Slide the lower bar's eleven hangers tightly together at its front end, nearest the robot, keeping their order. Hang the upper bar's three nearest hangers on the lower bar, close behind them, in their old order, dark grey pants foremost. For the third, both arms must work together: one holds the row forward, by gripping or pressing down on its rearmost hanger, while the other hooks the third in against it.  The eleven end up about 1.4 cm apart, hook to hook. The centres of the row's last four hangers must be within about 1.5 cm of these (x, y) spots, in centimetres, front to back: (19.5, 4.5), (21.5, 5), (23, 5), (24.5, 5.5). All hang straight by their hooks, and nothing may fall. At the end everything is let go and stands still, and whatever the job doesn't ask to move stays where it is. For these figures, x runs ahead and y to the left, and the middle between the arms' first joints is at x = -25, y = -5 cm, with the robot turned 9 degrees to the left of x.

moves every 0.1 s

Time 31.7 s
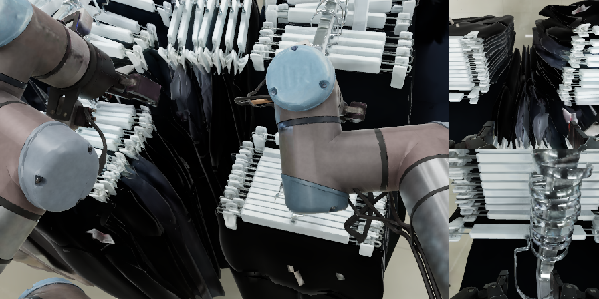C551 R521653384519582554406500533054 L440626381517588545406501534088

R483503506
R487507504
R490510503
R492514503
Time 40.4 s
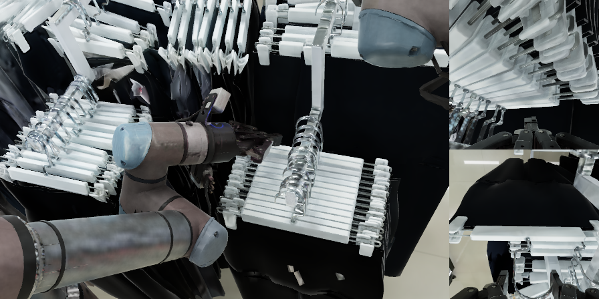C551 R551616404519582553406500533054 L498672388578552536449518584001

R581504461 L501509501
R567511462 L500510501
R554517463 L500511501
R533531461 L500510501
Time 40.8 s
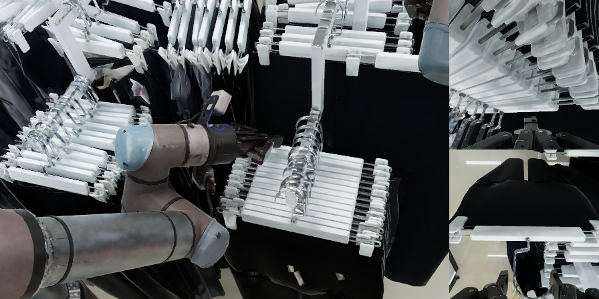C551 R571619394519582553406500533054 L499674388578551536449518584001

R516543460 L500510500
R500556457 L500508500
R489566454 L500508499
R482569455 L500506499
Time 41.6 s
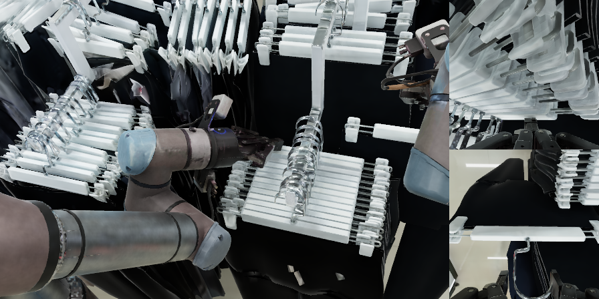C551 R567647376519582554406500533054 L499677388578551536449518584001

R439523501 L500503499
R427513512 L500502499
R418507519
R416505522
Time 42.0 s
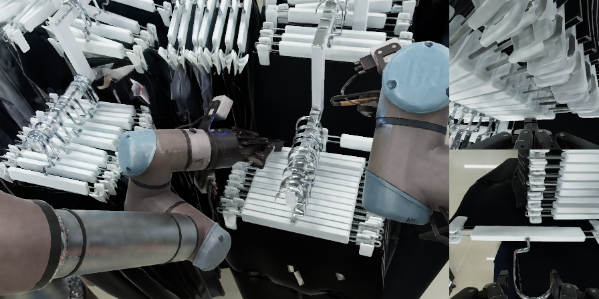C551 R550652378519582553406500533054 L499678388578552536449518584001

R417501523
R430500520
R442499516
R461498511
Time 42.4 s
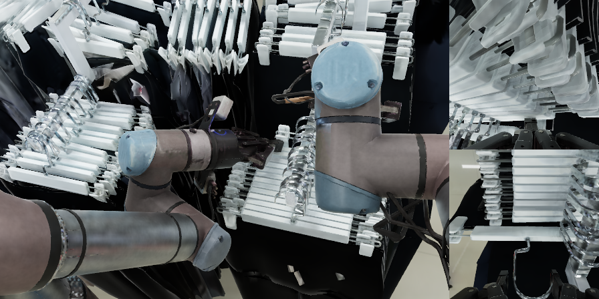C551 R533653382519582553406500533054 L499678388578552536449518584001

R476498507
R487498504
R494498502
R497497501
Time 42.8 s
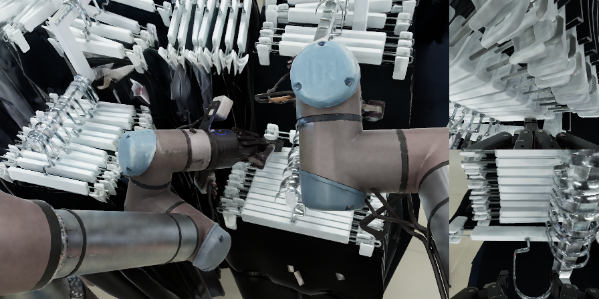C551 R528653384519582553406500533054 L499678388578552536449518584001

R499497501
R500497500
R500498500
hold
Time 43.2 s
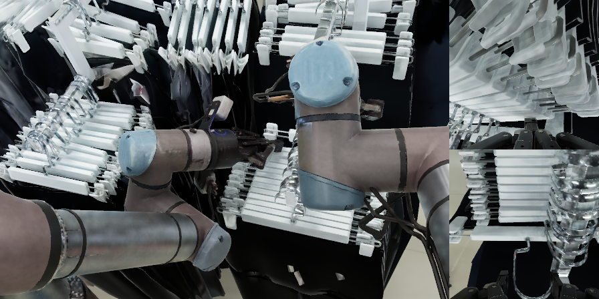C551 R528652384519582554406500533054 L499678388578552536449518584001

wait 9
R494502502
R489502504
R481503507
R476503509
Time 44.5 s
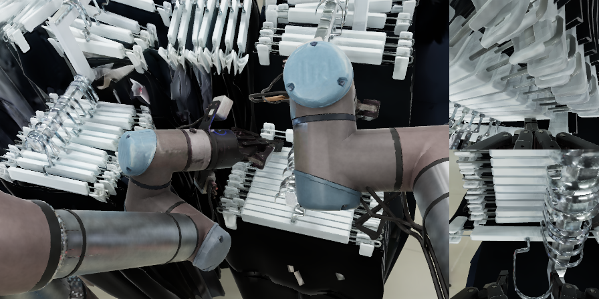C551 R526653384519582554406500533054 L499678388578552536449518584001

R475502510
R475502510
R479502508
R484503507
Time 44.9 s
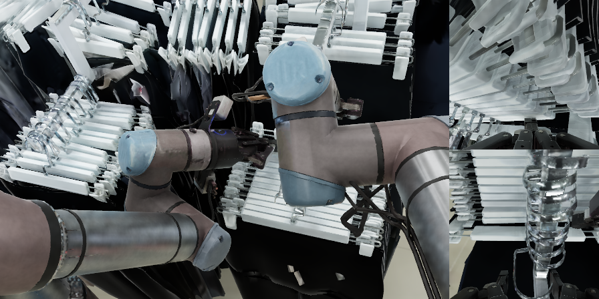C551 R520653386519582554406500533054 L499678388578552536449518584001

R488506505
R491510504
R492514504
R493517503
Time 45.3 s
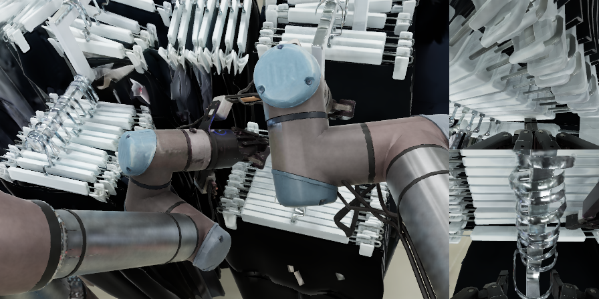C551 R518655387519582554406500533054 L499678388578552536449518584001

R494520502
R495519502
R497516500
R497512499
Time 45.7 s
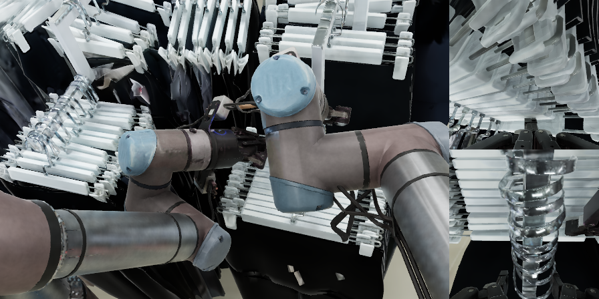C551 R517659388519582554406500533054 L499678388578552536449518584001

R498508498
R498505498
R499504498500500500517
R499502499500500500517
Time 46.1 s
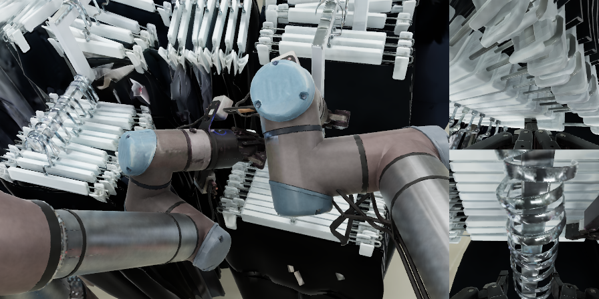C551 R516660387519582554406500533054 L499678388578552536449518584001

R499502499500500500517
R499501500500500500517
R499501499500500500508
hold
